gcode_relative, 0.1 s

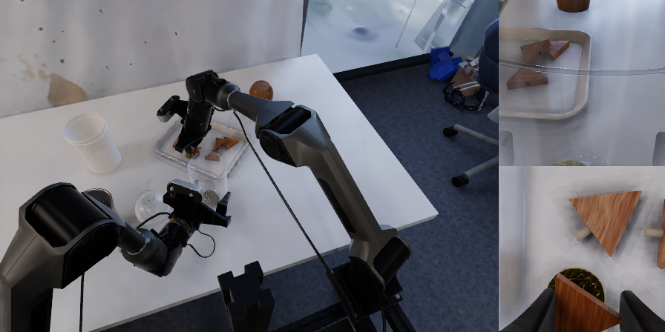R 475 -36 37, 13 21 -97, 73 -68 -6, 36. L 300 -45 53, 71 -62 -34, -65 -76 0, 82. Camera -119 -6 718, 56 -19 -81, -31 -95 0

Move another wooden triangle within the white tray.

T1 G91 G1 X8.0 Y-9.3 Z-0.9 A0.1 B-0.4 C-0.5 S22.3
T2 G91 G1 X0.0 Y0.0 Z0.0 A0.0 B0.0 C0.0 S72.1
